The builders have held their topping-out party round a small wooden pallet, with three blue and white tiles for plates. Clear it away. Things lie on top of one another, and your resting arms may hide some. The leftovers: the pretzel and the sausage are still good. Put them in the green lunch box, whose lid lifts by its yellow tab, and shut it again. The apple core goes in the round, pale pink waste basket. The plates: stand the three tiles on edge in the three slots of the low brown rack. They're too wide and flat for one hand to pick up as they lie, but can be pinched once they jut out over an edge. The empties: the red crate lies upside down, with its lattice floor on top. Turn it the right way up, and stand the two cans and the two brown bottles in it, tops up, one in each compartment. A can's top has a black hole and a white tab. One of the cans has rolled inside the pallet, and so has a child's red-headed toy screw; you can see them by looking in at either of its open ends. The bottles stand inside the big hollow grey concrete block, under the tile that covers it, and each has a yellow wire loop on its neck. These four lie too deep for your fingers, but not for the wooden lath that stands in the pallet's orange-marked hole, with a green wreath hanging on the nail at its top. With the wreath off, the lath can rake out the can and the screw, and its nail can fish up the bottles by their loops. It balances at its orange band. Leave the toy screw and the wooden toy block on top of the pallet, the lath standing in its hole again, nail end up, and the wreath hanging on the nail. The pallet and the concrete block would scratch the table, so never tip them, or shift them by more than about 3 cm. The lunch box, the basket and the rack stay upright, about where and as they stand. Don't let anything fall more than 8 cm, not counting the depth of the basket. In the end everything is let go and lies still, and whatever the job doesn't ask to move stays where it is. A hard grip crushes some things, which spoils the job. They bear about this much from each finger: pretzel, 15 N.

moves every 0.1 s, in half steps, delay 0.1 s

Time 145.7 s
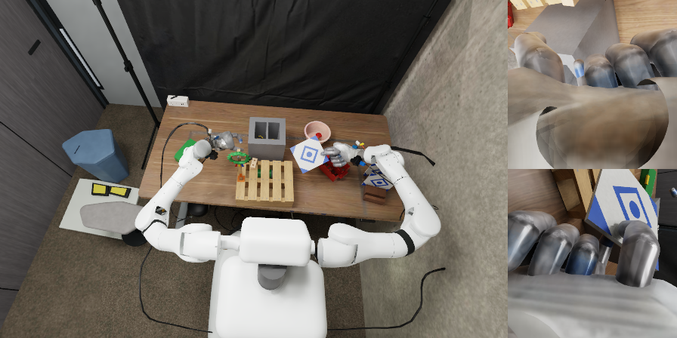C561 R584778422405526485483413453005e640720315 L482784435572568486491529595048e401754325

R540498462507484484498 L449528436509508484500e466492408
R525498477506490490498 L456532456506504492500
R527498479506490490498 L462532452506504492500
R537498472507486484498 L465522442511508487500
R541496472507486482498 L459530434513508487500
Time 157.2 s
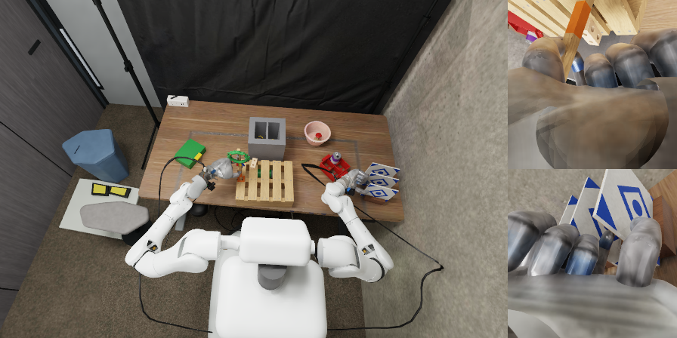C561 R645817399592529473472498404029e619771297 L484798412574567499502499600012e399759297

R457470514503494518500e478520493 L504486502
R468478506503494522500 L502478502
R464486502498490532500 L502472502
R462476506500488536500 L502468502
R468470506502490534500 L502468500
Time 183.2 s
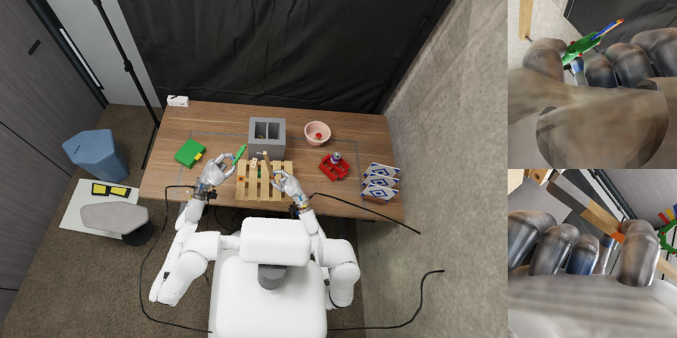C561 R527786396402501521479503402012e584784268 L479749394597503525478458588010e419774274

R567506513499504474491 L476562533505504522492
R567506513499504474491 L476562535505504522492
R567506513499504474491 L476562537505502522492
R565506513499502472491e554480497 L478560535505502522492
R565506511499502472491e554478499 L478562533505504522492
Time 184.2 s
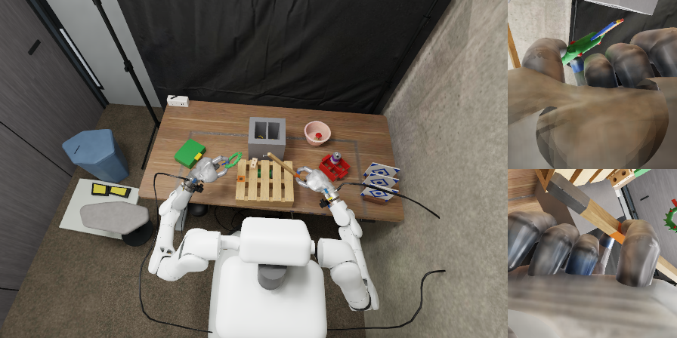C561 R558792401414546522479507403011e605775267 L468782408590538520503447585010e414775301

R563504513497502474491 L476554539507502520492
R563504511497502474491 L476554539507502518492
R561504511497500474491 L476550539507502518492e493484572
R563506511497500472491 L476548543507502518492e489476573
R563506513495502474491 L476550537505504520492
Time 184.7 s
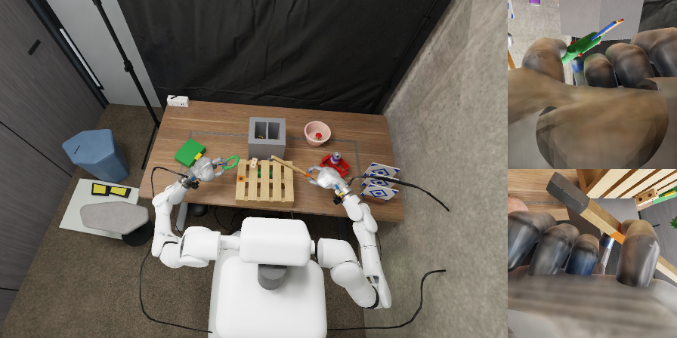C561 R573795403427565520481508402011e614770269 L463799415582553519516445582010e414772317

R565504513495502474491 L478550539505502518492
R563506511497500474491 L476546543507502518492
R563504513497500474491 L478542543507502516492e492458574
R569506515495500472491 L482530539507502514492e491458563
R573506517496502468491 L485540525503504518492
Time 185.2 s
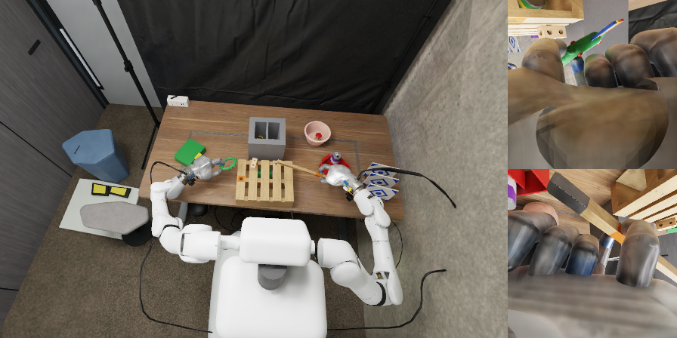C561 R588798405445582516483507402011e621764273 L458813423574565520527445579010e414766332

R561504513497502476491 L491528518503502512492
R557506511495500476491 L497508514
R567512511494498468491 L498500508
R551504512497500476491 L500500502
R548508508497498476491
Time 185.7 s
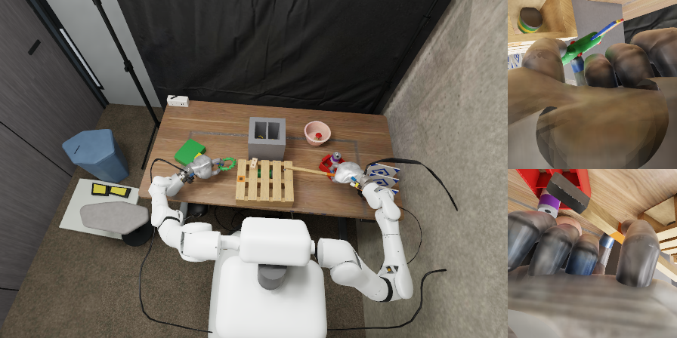C561 R601801407463592512484506401011e627759276 L457815425571567520529446579010e414763338

R556518505494496468491
R542510506495498478491
R532508506495498482491
R538514504495498478491 Le490492500
R538514504495498478491 Le490490500
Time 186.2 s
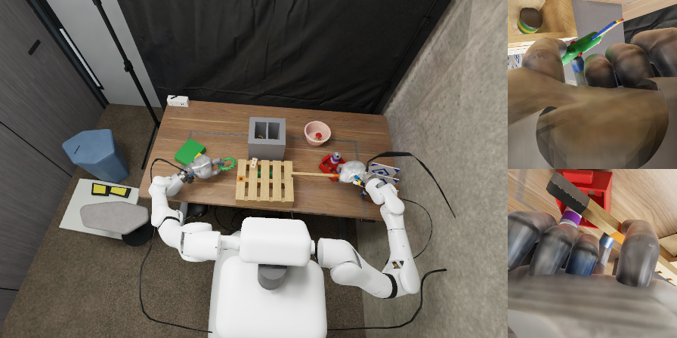C561 R613806408485599505489504401011e631754280 L457814426572566521528445579010e414762338

R520508503497498488491 L500512492496504504492
R516506503498498490491
R518508503497498488491 L502494504
R518506503497498488491
R516504503498498490491
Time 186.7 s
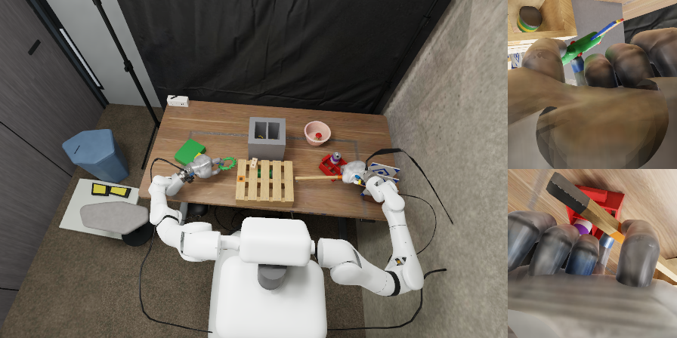C561 R617809408495600502491502400011e632751282 L457815425572567519529446579010e413761338

R516504503500500490491
R514504503500500492491
R510504502498498492491e508486506
R510504502498498492491
R508500502
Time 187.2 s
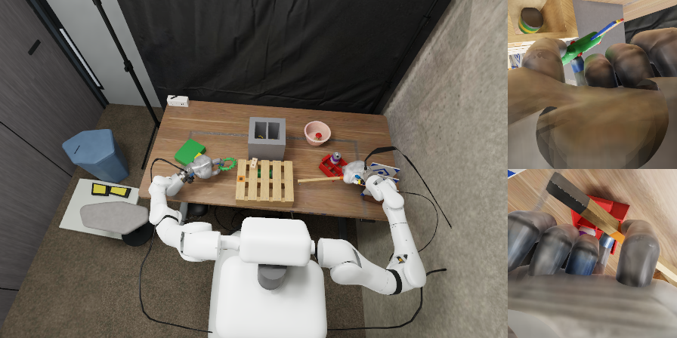C561 R620810408502600501492501400011e633749283 L457815425572567519529446579010e413761338

hold
hold
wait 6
R500508492508500502491
R499516484516500505491
R494532464526502509491
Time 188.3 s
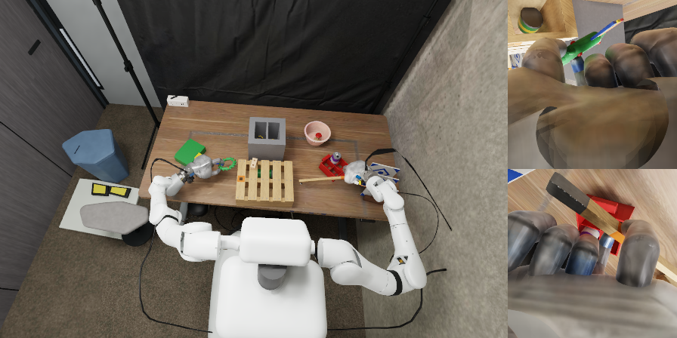C561 R621811407502600507492507401011e631751278 L457815425572567519529446579010e413761338

R496538454535502510491
R493546444535502512491
R497546446535502510491
R499546448533504510491
R497548448533504512491
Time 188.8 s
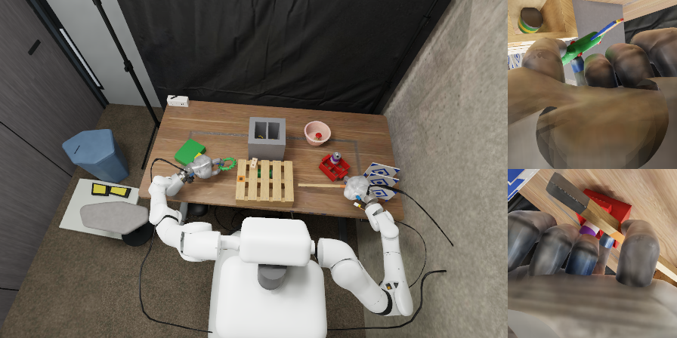C561 R621819397495592540489539409011e619760261 L457815425572567519529446579010e413761338

R495550448535502512491
R497552448535502512491
R480550457531502513491
R460544466529502511491
R437526487516498507491
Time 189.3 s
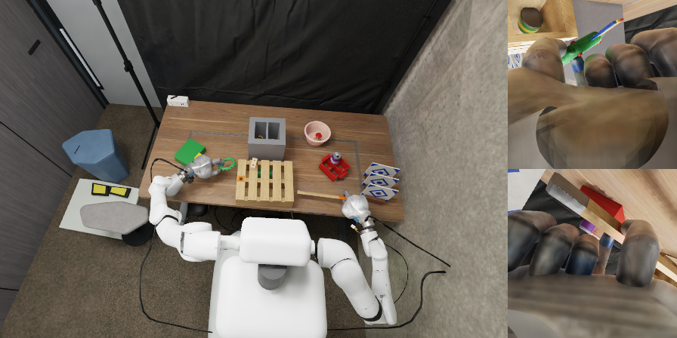C561 R617829386488574566484565425011e609767256 L457815425572567519529446579010e413761338

R426514504504498504491
R427496516502496502491
R423496514
R422498512500496502491
R422498510500494502491
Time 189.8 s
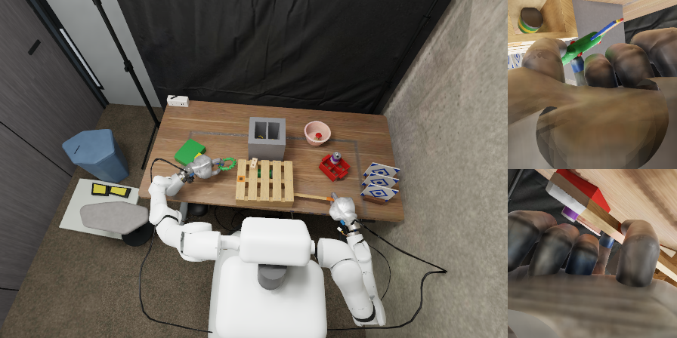C561 R600831387486573567484565426011e602771254 L457815425572567519529446579010e413761338

R424496510
R422496510502496500491
R422496510502494502491
R422498508
R422496508
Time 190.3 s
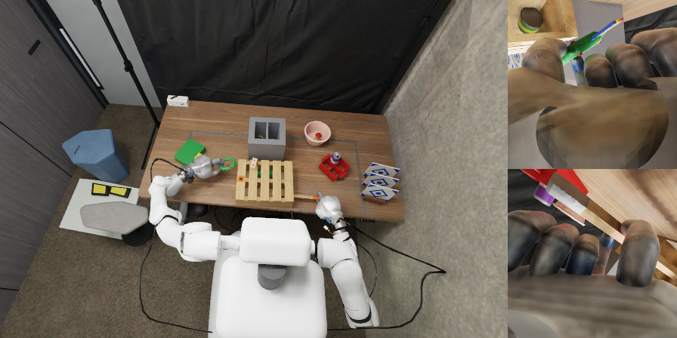C561 R583832389484573567487566426011e597773253 L457815425572567519529446579010e413761338

R426494506
R452494504
R460496504
R462496504
R460494502
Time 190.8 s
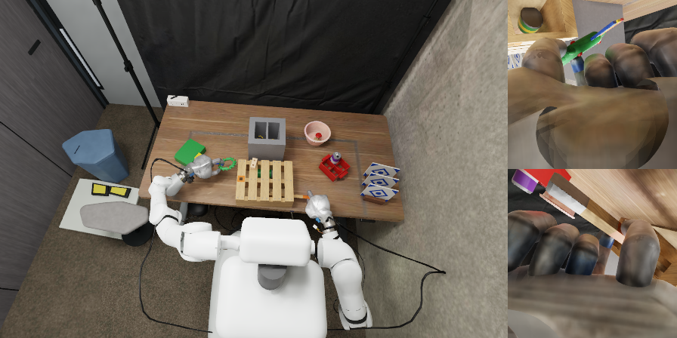C561 R570831390483572567487566426011e592775252 L457815425572567519529446579010e413761338

R468494504
R474496501
R476496501
R478496503
R480498503
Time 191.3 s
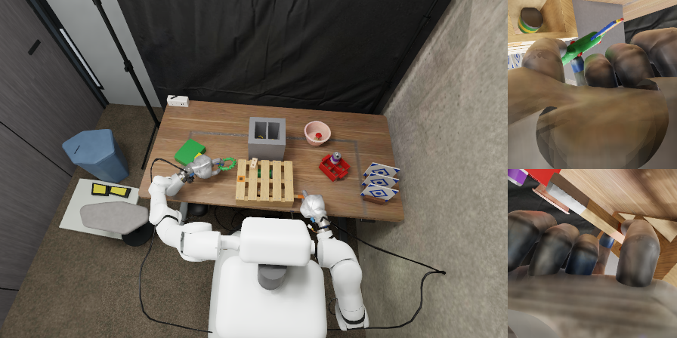C561 R566831390483572567487566426011e589776252 L457815425572567519529446579010e413761338

R480496503
R482494503
R488494503
R494496502
R496496502
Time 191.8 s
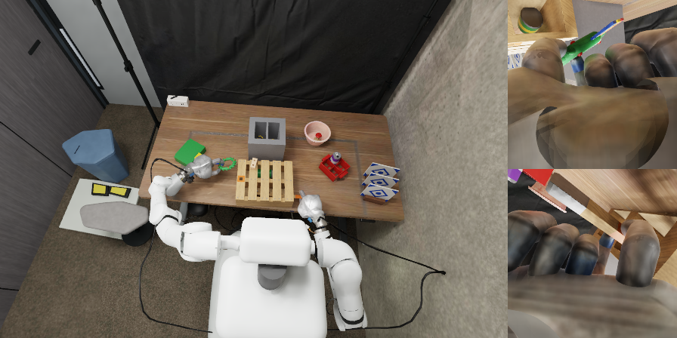C561 R563831390483572567487566426011e588776252 L457815425572567519529446579010e413761338

R496496502
R496498502
hold
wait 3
R500498500504502496491
R498498500510502492491
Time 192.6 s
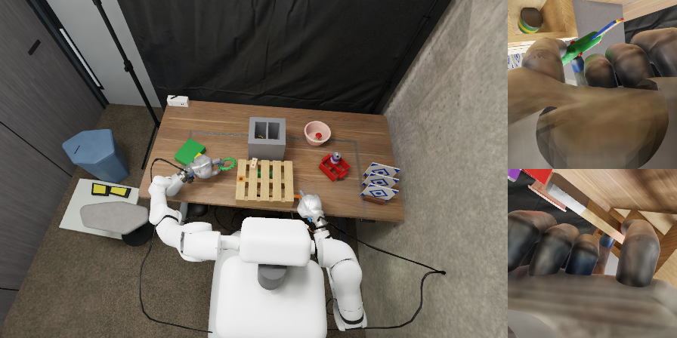C561 R563831390484572568488567427011e587776252 L457815425572567519529446579010e413761338

R494496498517504487491
R494498498523506483491
R496498496525506483491
R500498496525506483491
R526498493513506487491
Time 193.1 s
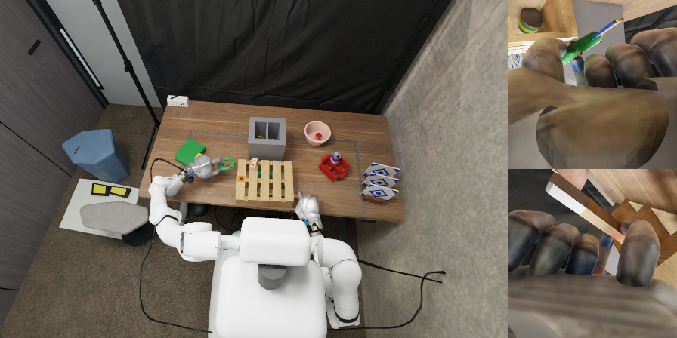C561 R563829390498557582497582443011e583778253 L457815425572567519529446579010e413761338

R548498492502506494491
R566494489500506494491
R565492487500506494491e539484488
R563492485500506496491e541482488
R559494485500504496491
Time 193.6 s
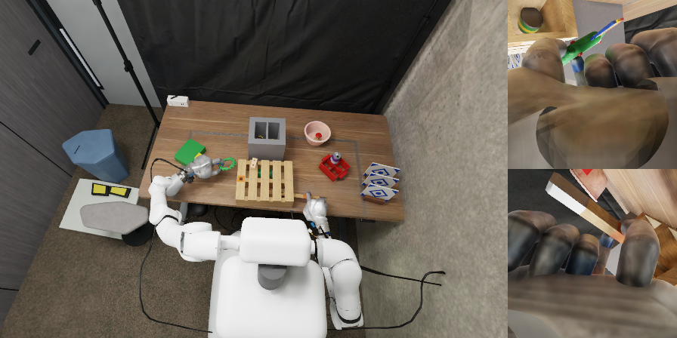C561 R576827388504556583497583444011e587776252 L457815425572567519529446579010e413761338

R559494485498504496491
R563492485498504494491
R563492485500504494491
R563492487500506496491
R563494487498506496491
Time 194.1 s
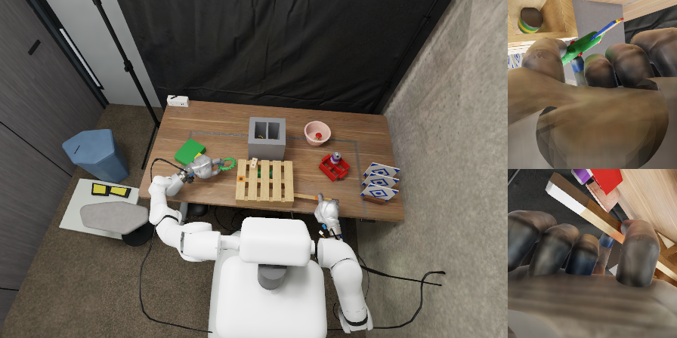C561 R593825385510557582497582443011e594772250 L457815425572567519529446579010e413761338

R563494485498504494491e534480492
R563492485498504494491e536478494
R563492485500504494491
R559500483500506496491
R557506481498508498491
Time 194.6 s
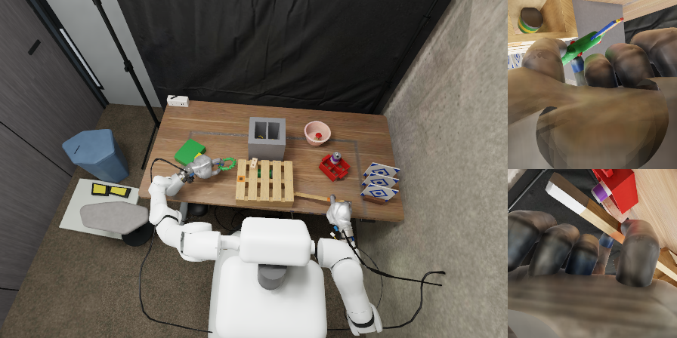C561 R606823382516556581497582443011e598769248 L457815425572567519529446579010e413761338

R549506480498508498491
R547504478500508498491
R539502480500508500491
R531504484498508500491
R508494492
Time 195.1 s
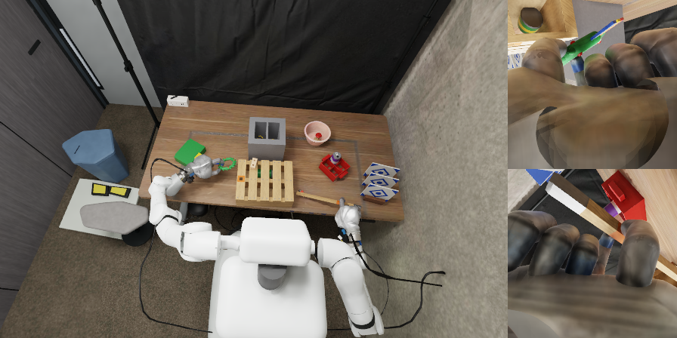C561 R616824378522557579494582443011e599767246 L457815425572567519529446579010e413761338

R490486496
R488446499
R494410498
R498430498
R498472498e516482491
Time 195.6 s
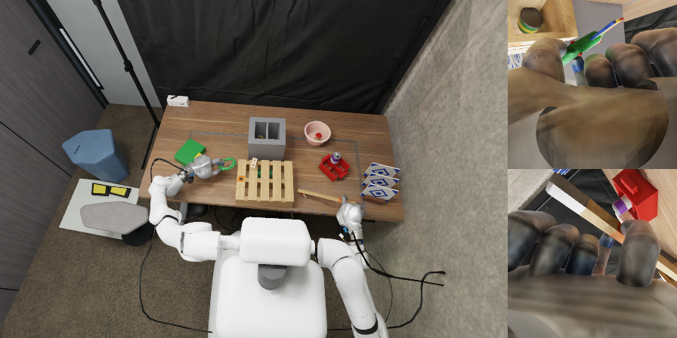C561 R615812378522557579493582443011e600763241 L457815425572567519529446579010e413761338

Re512492499
hold
hold
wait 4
R502504510494498504491
R503508520486498507491
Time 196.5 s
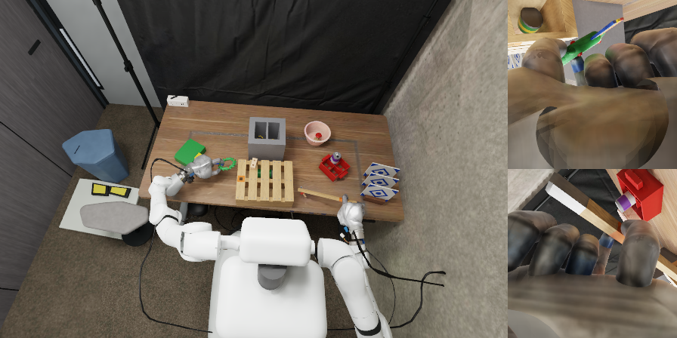C561 R615813378520561577492579440011e604760242 L457815425572567519529446579010e413761338

R506510534476496509491
R506514544469494514491
R506512550467494514491
R506510552467494514491
R509508554467494514491
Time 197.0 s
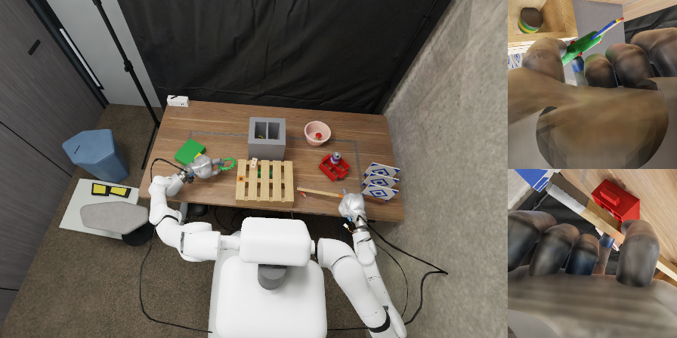C561 R617819389508583555484555418011e615756249 L457815425572567519529446579010e413761338

R511506556469494514491
R511508558469494514491
R515512555467496514491
R517512557469496512491
R517512557469496512491
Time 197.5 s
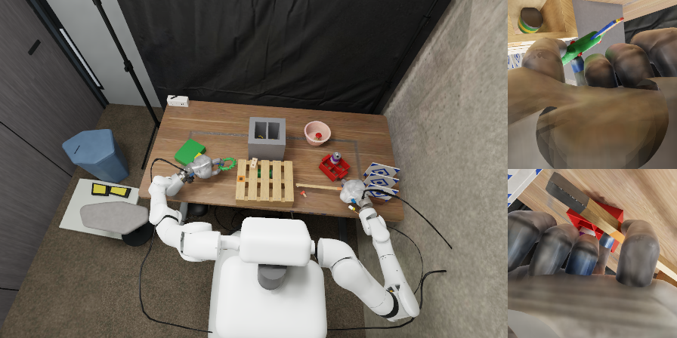C561 R618823400494595529482528406011e625754265 L457815425572567519529446579010e413761338

R515516557467496514491
R513516557467496514491
R484514549477494511491
R454514538486494509491
R445514525492494506491
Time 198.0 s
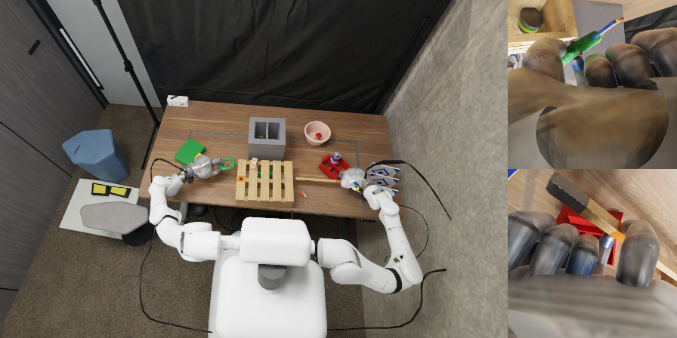C561 R614828412482598504485502401011e631753286 L457815425572567519529446579010e413761338

R443512519496496504491
R435508515500496506491
R426508512502494506491
R427508514500496504491
R425506514500496504491
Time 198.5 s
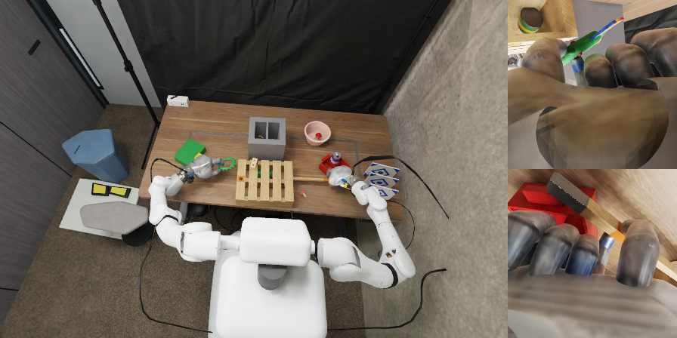C561 R600830414478598503488500401011e629758290 L457815425572567519529446579010e413761338

R425504514502494506491
R426504510
R426502508
R422498506
R422496506
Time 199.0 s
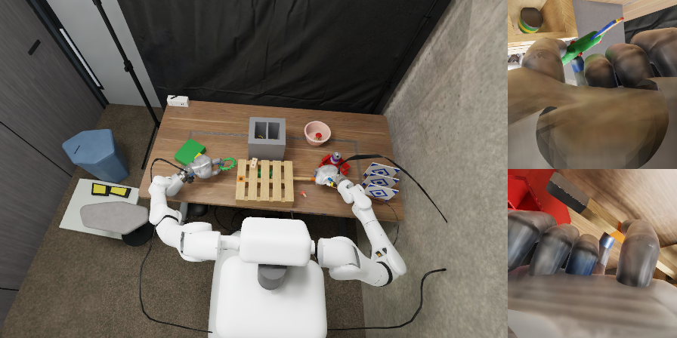C561 R581831416476597503490500401011e625764293 L457815425572567519529446579010e413761338

R424496504e485518513
R428496503e487516513
R452496502
R460496502
R464498504
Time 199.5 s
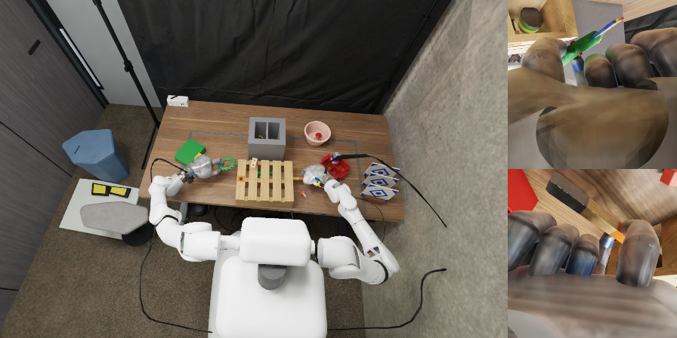C561 R569831417476597503490500400011e621768294 L457815425572567519529446579010e413761338

R462498504
R468498504
R476496503
R480496503
R482496503
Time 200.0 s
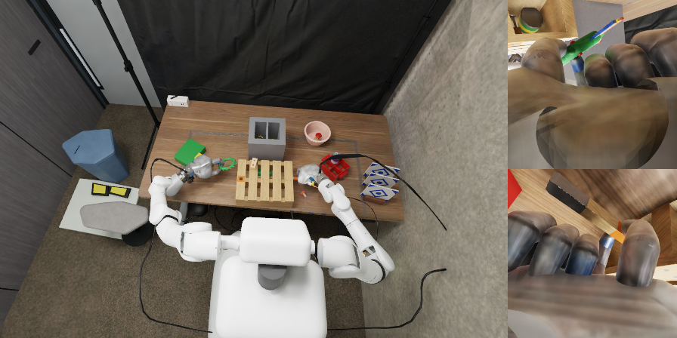C561 R562831417476597503490500400011e619770296 L457815425572567519529446579010e413761338

R482498503
R482498503
R484498503
R490496504
R494496504
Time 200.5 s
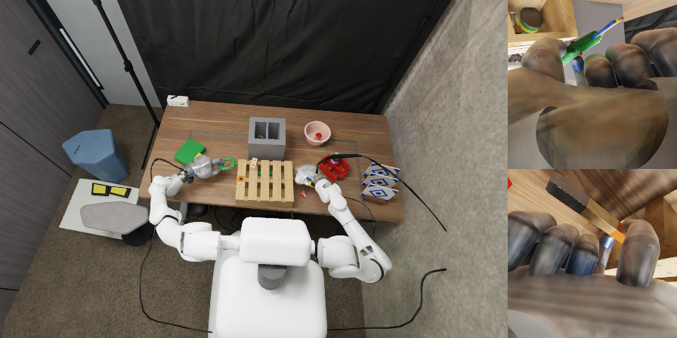C561 R559831417476597502490500400011e618772296 L457815425572567519529446579010e413761338

R498496504
R498498502
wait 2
R499496512
R499494522500504500491
R508494534500508500491
R512496539500510500491
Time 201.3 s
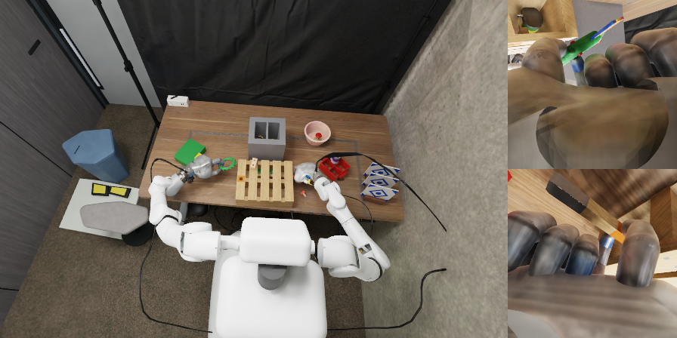C561 R559830421476597504488501401011e617772298 L457815425572567519529446579010e413761338

R535496526
R554496507
R570500501
R572502499500500496491
R570502497
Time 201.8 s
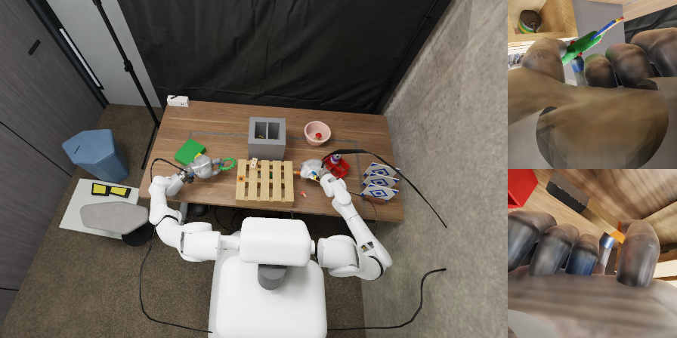C561 R571828424476597504486501401011e620769299 L457815425572567519529446579010e413761338

R568500497
R568500497
R570500499498502496491
R572500499
R568498499
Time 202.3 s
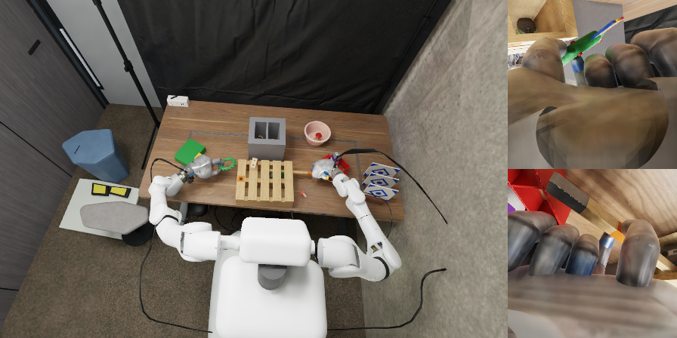C561 R586828424478597504486501401011e625763298 L457815425572567519529446579010e413761338

R568500497
R570500497500502496491
R570500497
R568498497
R570500497
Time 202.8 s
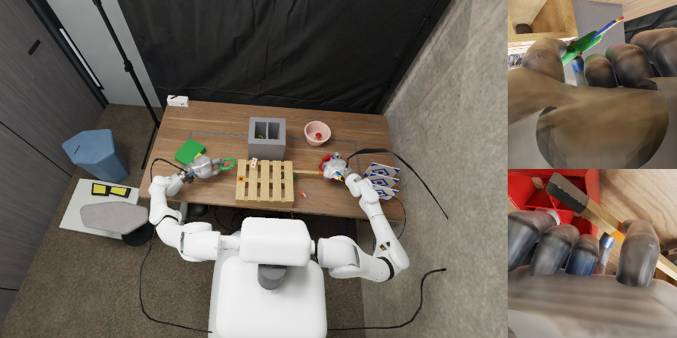C561 R600827423479598504486501401011e629759297 L457815425572567519529446579010e413761338

R570500499500502496491
R566498499
R562492499500500496491
R560486499500500494491e516470505
R554482501500502492491
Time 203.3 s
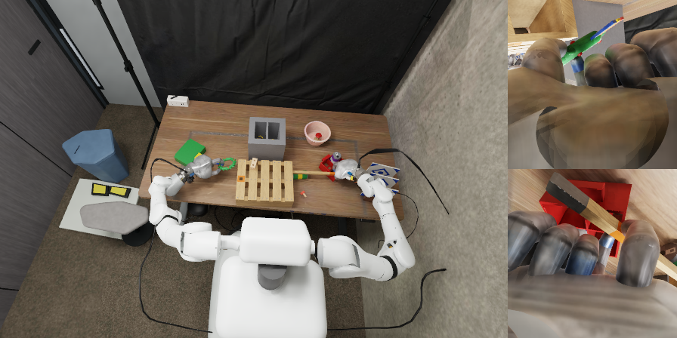C561 R615826422482598503486501401011e631754298 L457815425572567519529446579010e413761338

R540486500500502492491
R530490499
R510490498
R494486498
R488446499
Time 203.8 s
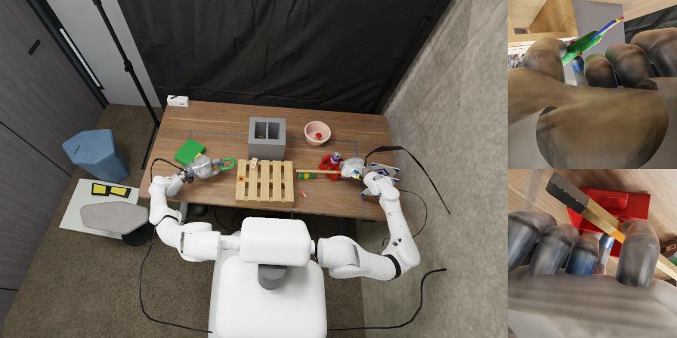C561 R619821422485599503485501401011e634749298 L457815425572567519529446579010e413761338

R496410498
R504430504
R504474502
R502504494
hold
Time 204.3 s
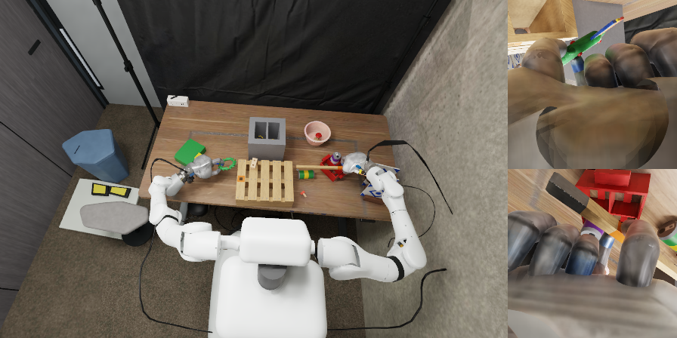C561 R619811423486599504485501401011e635746296 L457815425572567519529446579010e413761338

hold
hold
R492482506506494498491
R485464515512488495491
R471434525522480493491
R461414532528476491491
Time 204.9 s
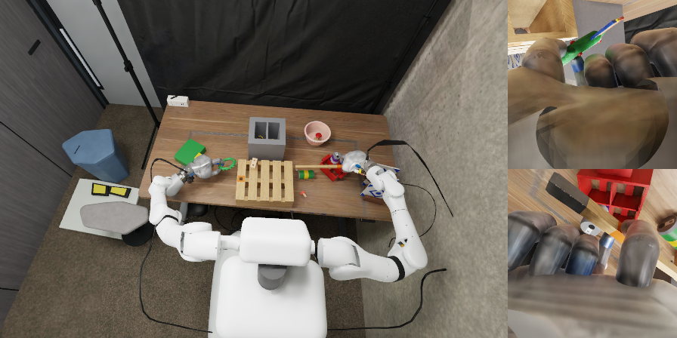C561 R616805425488599510493509401011e636745297 L457815425572567519529446579010e413761338

R456406534529474489491e500500510
R456408534529472489491e499504516
R450406536530474491491
R448406537529476489491
R438414533529476485491
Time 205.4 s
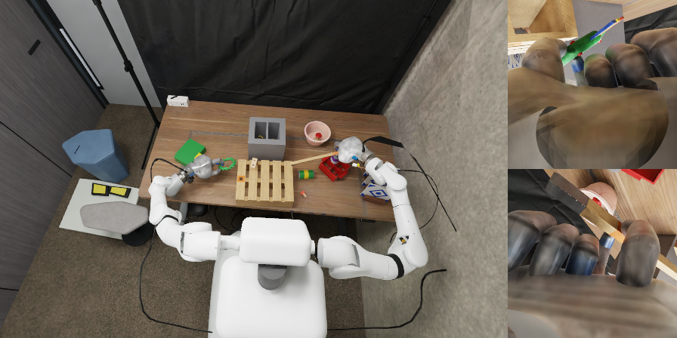C561 R604783433493594533518534408011e636744300 L457815425572567519529446579010e413761338

R431420529529476483491
R423426526529476481491e495510526
R419428526527478479491e491512530
R411428524527478479491
R411428524529478479491
